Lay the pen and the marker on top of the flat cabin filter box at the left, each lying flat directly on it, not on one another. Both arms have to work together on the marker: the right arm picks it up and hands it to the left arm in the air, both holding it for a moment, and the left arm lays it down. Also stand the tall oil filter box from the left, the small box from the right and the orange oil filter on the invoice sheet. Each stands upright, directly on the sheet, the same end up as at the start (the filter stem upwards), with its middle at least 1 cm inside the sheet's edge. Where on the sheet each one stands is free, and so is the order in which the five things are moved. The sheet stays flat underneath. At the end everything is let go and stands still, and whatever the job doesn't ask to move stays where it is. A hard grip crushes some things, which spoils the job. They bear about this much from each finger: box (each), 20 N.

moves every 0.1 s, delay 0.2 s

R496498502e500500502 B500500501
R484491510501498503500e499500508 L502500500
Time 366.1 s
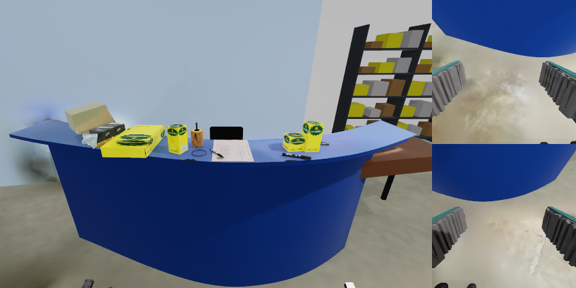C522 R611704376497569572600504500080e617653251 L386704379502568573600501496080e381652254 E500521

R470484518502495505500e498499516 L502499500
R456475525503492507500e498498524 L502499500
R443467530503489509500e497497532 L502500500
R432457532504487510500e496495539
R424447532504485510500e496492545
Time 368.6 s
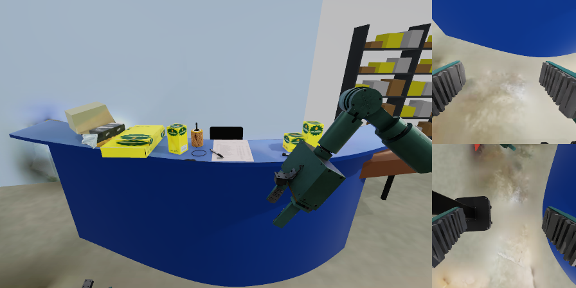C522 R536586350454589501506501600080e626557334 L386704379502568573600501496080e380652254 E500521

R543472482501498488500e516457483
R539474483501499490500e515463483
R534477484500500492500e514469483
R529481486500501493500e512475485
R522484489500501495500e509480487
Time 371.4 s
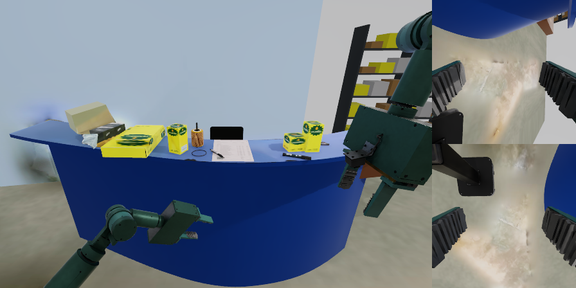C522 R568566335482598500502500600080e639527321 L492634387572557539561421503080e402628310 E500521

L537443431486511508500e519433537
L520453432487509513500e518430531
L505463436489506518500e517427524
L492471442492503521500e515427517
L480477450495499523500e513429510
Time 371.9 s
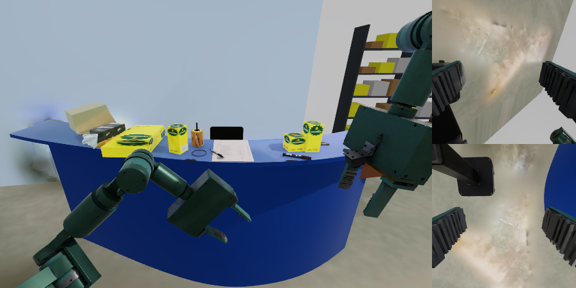C522 R568566335482598500502500600080e639527321 L513602349565576504575435513080e413591331 E500521

L470480459497496524500e510431504
L464482467500493524500e508434499
L461483474502491523500e507439494
L460483480503490521500e505445491
L461483485504489519500e503452489
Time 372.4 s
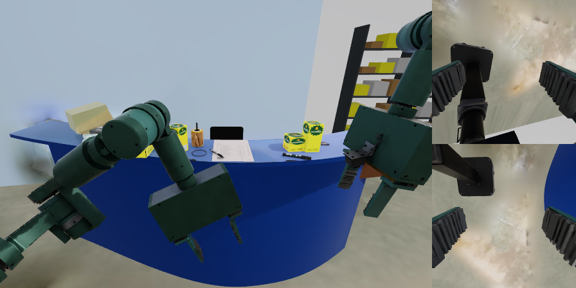C522 R568566335482598500502500600080e639527321 L499593329531595503592469524080e419559334 E500521

L464483489505489516500e503458488
L469484491505490514500e502465488
L475486493504492511500e502472489
L482489495503494507500e501481492
L489494498502497504500e500489495
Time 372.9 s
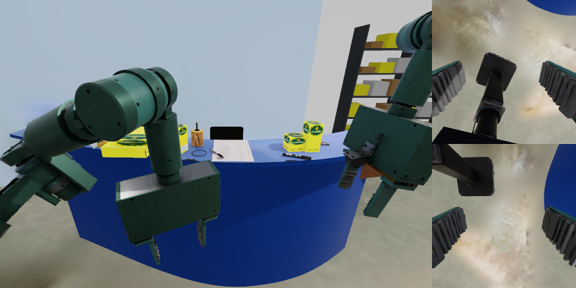C522 R568566335482598500502500600080e639527321 L479584322497599513591497541080e420537329 E500521

L496498499e500495498
hold
hold
hold
hold
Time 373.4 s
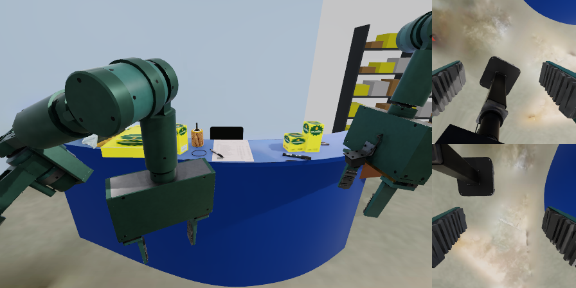C522 R568566335482598500502500600080e639527322 L477583321493599515590500544080e421532327 E500521

B505499500
B510499500
B514498500
B518497500
B519497500
B519496500
B519496500
B519496500
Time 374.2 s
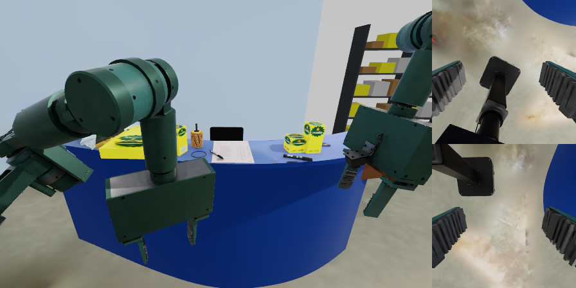C522 R570565332482598500502500600080e640526318 L478582318493599515590500544080e422531324 E500521

B519496500
B519496500
B519496500
B519496500
B519496500
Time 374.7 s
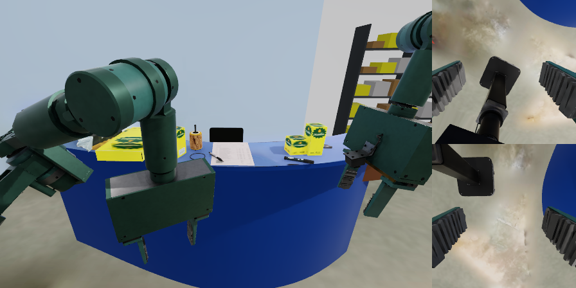C523 R571567336482598500502500600080e641528322 L479584323493599515590500543080e423533329 E500521

B519496500
B519496500
B519496500
B519496500
B519495500
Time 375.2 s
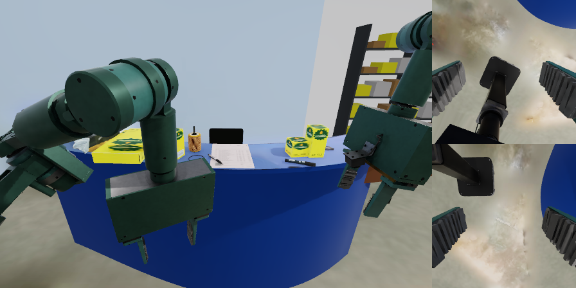C522 R569564337482598500502500600080e639525323 L477581323493599515590500544080e421530329 E500521

B519495500
B519495500
B520496500
B520496500
B519496500
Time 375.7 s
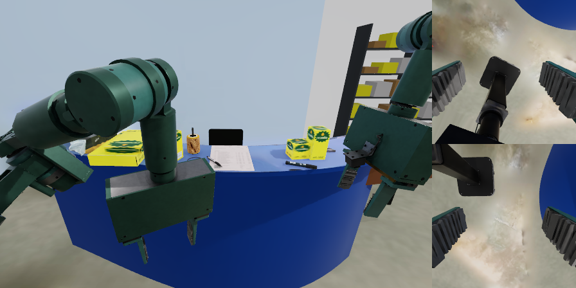C522 R569567334482598500502500600080e639528320 L477583320493599515590500544080e421533326 E500521

B519496500
B519496500
B519496500
B519496500
B519496500
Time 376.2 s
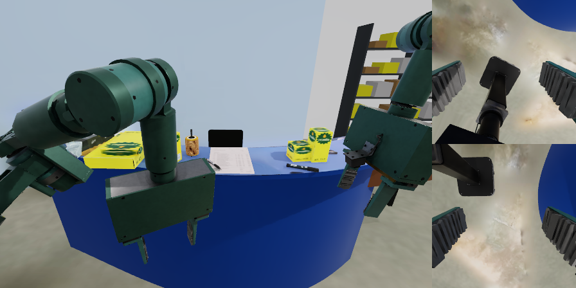C522 R571562337482598500502500600080e641523323 L479579323493599515590500544080e423529329 E500521

B519496500
B519496500
B519496500
B519496500
B519496500
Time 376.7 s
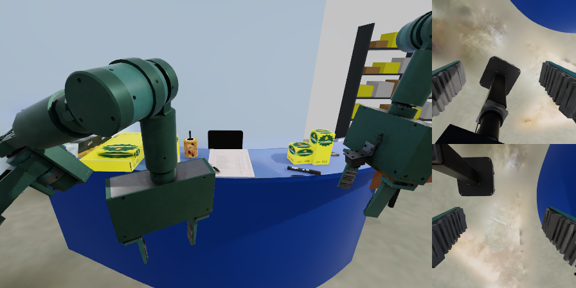C522 R569566338482598500501500600080e640527325 L478583324493599515590500544080e422532329 E500521

B519496500
B520496500
B520496500
B520495500
B519495500
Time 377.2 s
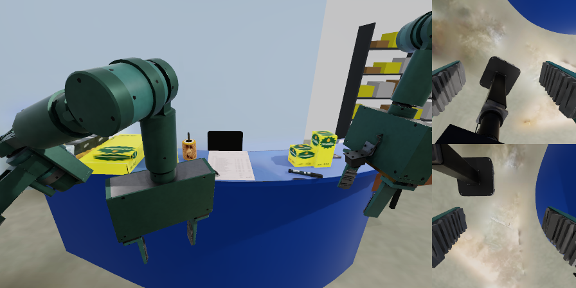C522 R565566336482598500501500600080e635527323 L473582321493599515590500544080e417532327 E500521

B519495500
B519496500
B519496500
B519496500
B519496500
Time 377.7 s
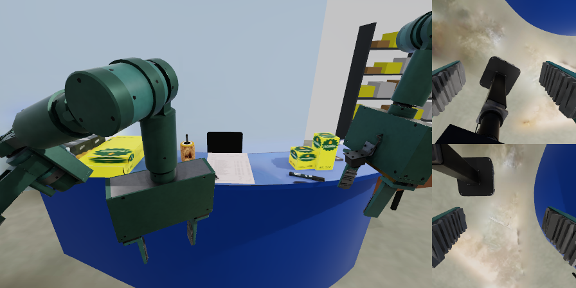C521 R572561340482598500503500600080e642522326 L480577327493599515590500543080e424527334 E500521

B519496500
B519496500
B519496500
B519496500
B519496500
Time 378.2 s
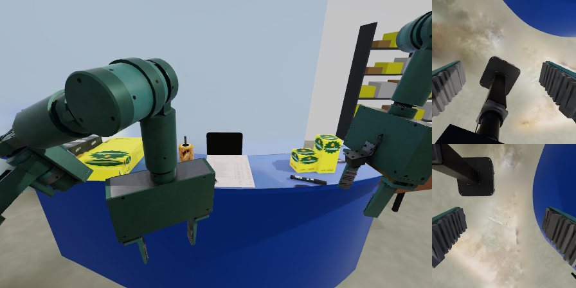C522 R569565336482598500503500600080e639526322 L477581323493599515590500543080e421531330 E500521

B519496500
B519496500
B519496500
B519496500
B519496500
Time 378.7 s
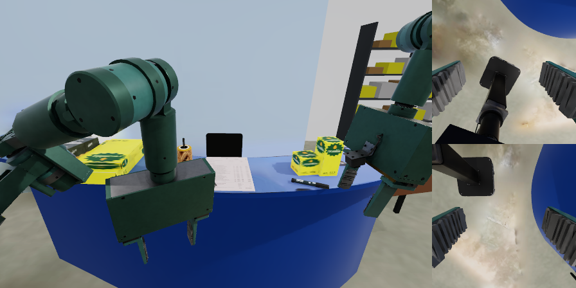C522 R566565331482598500502500600080e636526317 L474581317493599515590500544080e418531323 E500521

B519496500
B519496500
B519495500
B520495500
B520495500
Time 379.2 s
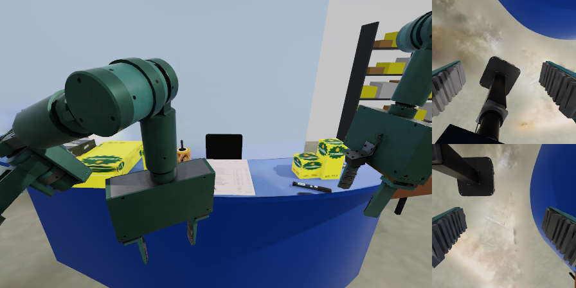C522 R572567337482598500503500600080e642528322 L480584324493599515590500543080e424533331 E500521

B520496500
B519496500
B519496500
B519496500
B519496500
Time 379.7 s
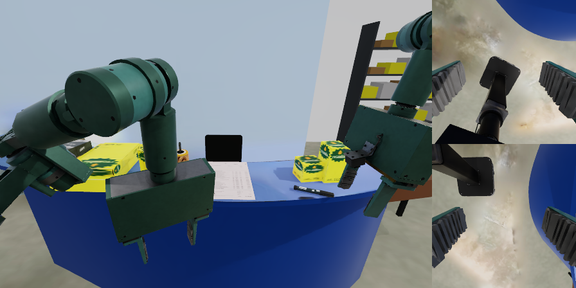C522 R569567335482598500502500600080e640528322 L478583322493599515590500544080e422533328 E500521

B519496500
B519496500
B519496500
B519496500
B519496500
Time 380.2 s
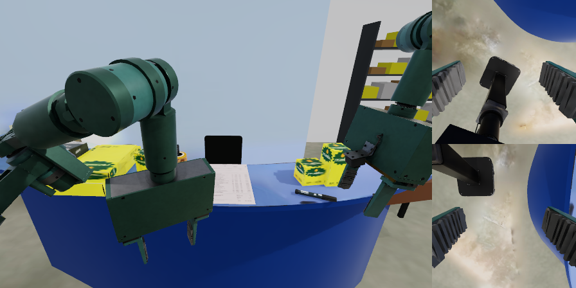C524 R570570334482598500499500600080e641531322 L479586318493599514589500546080e423536322 E500521

B519496500
B519496500
B519496500
B519496500
B519496500
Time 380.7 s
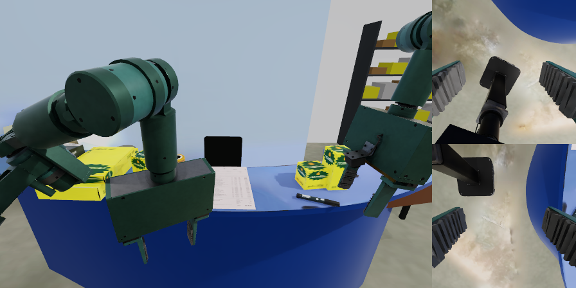C522 R565566333482598500502500600080e636527319 L474582319493599515590500544080e417532325 E500521

B519496500
B519496500
B519495500
B520495500
B520495500
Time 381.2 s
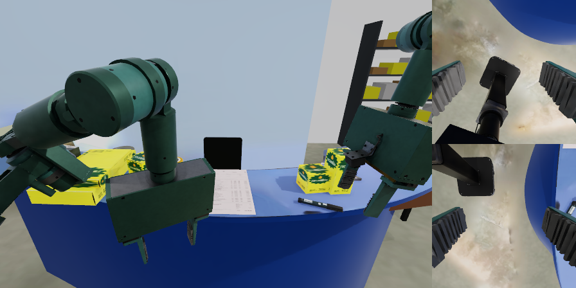C522 R567567332482598500503500600080e637528318 L475584320493599515590500543080e419533326 E500521

B520496500
B519496500
B519496500
B519496500
B519496500
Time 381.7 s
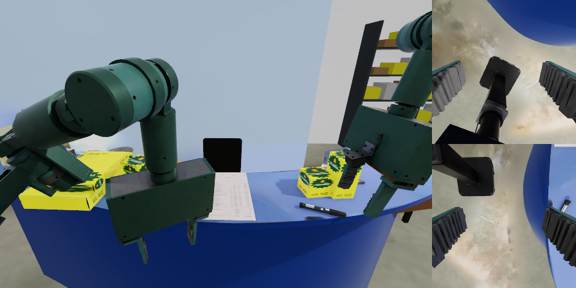C522 R569565335482598500502500600080e639526322 L477582322493599515590500544080e421531327 E500521

B519496500
B519496500
B519496500
B519496500
B519496500
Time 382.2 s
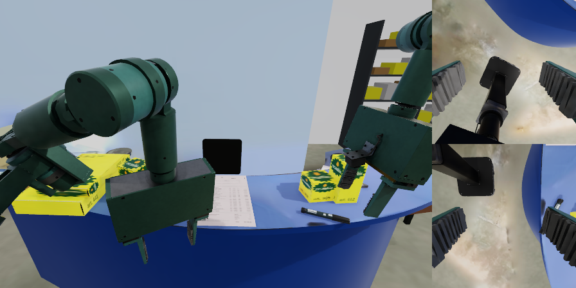C522 R570566334482598500501500600080e640527321 L478583320493599515590500544080e422533326 E500521

B519496500
B519496500
B519496500
B519496500
B519496500
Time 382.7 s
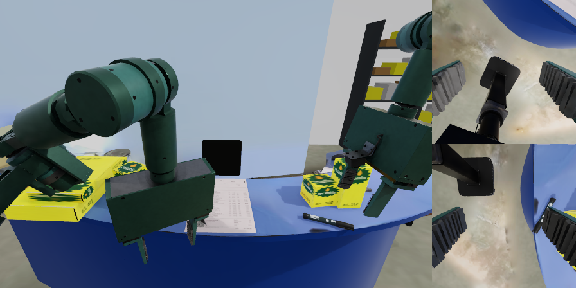C522 R570565337482598500502500600080e640526323 L478582324493599515590500543080e422532330 E500521

B519496500
B519496500
B519495500
B520495500
B520495500
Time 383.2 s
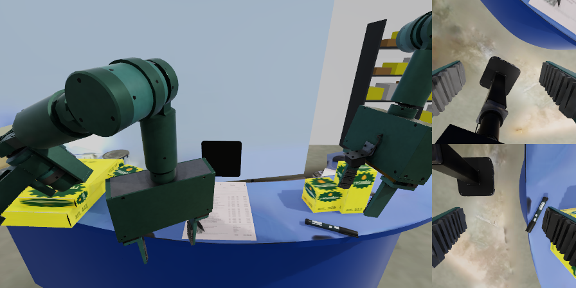C522 R568564335482598500502500600080e639525321 L477581322493599515590500544080e421530328 E500521

B520496500
B519496500
B519496500
B519496500
B519496500
